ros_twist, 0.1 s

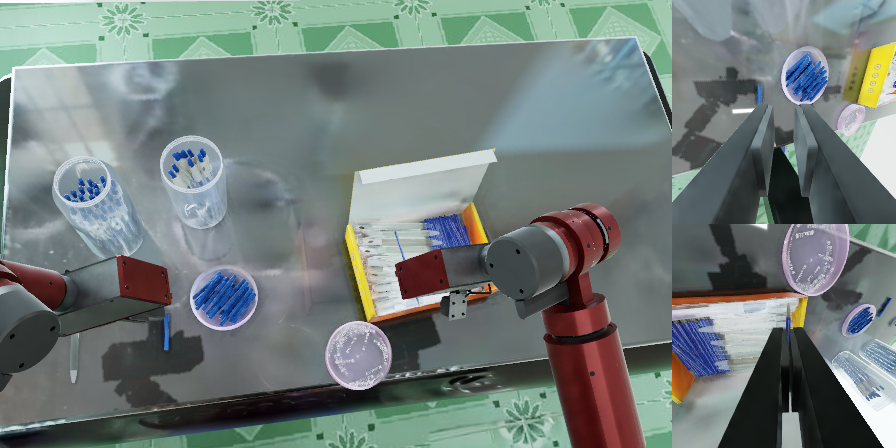R 485 -213 120, 12 35 -93, -15 93 34, 1. L 483 136 110, 8 -43 -90, 8 -90 43, 14. Camera 284 1 883, 35 -14 -92, -11 -99 11

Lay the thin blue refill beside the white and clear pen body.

right_twist: {linear: {x: -0.108, y: 0.229, z: 0.015}, angular: {x: 0.71, y: 0.10, z: 0.10}}
right_gripper: {position: 0.000}
left_twist: {linear: {x: -0.028, y: -0.178, z: 0.073}, angular: {x: -0.53, y: -0.09, z: 0.09}}
left_gripper: {position: 0.014}
